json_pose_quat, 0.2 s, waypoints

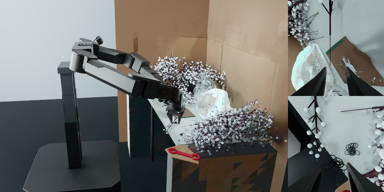R 523 -299 81, 4 9 -100, 87 -49 0, 43. L 582 -35 80, 58 -38 -72, -56 46 -69, 35. Camera 138 -1757 787, 13 93 -34, 99 -13 0
{"right": {"position": [0.523, -0.299, 0.081], "rotation": [0.026, -0.861, -0.506, -0.040], "gripper": 0.043}, "left": {"position": [0.582, -0.035, 0.080], "rotation": [0.193, -0.408, 0.832, -0.322], "gripper": 0.035}}

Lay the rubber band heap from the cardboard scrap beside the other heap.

{"right": {"position": [0.525, -0.353, 0.058], "rotation": [0.020, -0.867, -0.497, -0.033], "gripper": 0.038}, "left": {"position": [0.606, -0.057, 0.054], "rotation": [0.206, -0.386, 0.839, -0.322], "gripper": 0.036}}
